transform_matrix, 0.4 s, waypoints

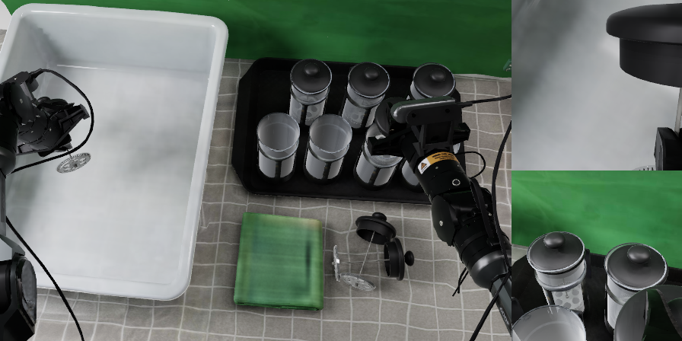R 489 -162 235, 89 24 -39, 25 -97 -1, 26. L 444 382 129, 26 -5 -96, 52 -83 19, 4. Camera 14 21 1014, 42 3 -91, 8 -100 0
right matrix: 0.382 0.253 0.889 0.489 0.092 -0.968 0.235 -0.162 0.920 -0.008 -0.393 0.235; gripper: 0.026
left matrix: 0.811 0.523 0.262 0.444 0.552 -0.832 -0.052 0.382 0.191 0.186 -0.964 0.129; gripper: 0.004

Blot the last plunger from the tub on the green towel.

right matrix: 0.384 0.261 0.886 0.487 0.096 -0.965 0.243 -0.160 0.919 -0.008 -0.395 0.220; gripper: 0.000
left matrix: 0.814 0.525 0.251 0.445 0.552 -0.832 -0.050 0.381 0.182 0.180 -0.967 0.129; gripper: 0.000
